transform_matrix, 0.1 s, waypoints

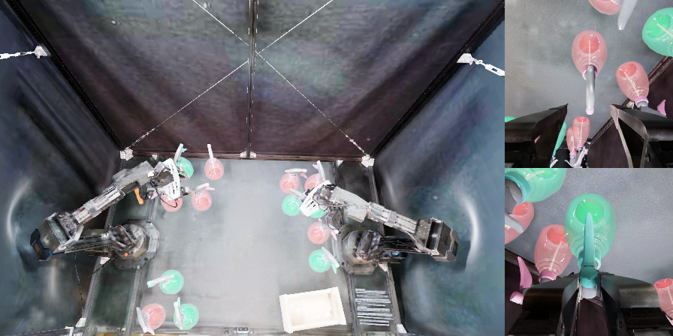R 155 -213 208, 29 29 -91, -71 71 0, 11. L 182 225 233, 14 -39 -91, 95 32 1, 50. Camera -229 8 1245, 44 -2 -90, 2 -100 3
right matrix: -0.644 -0.707 0.291 0.155 -0.643 0.707 0.293 -0.213 -0.413 0.001 -0.911 0.208; gripper: 0.011
left matrix: -0.291 0.946 0.141 0.182 0.864 0.323 -0.386 0.225 -0.411 0.009 -0.912 0.233; gripper: 0.050

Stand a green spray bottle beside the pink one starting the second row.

right matrix: -0.650 -0.703 0.287 0.156 -0.646 0.711 0.278 -0.217 -0.399 -0.005 -0.917 0.199; gripper: 0.000
left matrix: -0.304 0.942 0.141 0.183 0.866 0.335 -0.370 0.228 -0.396 0.009 -0.918 0.226; gripper: 0.052
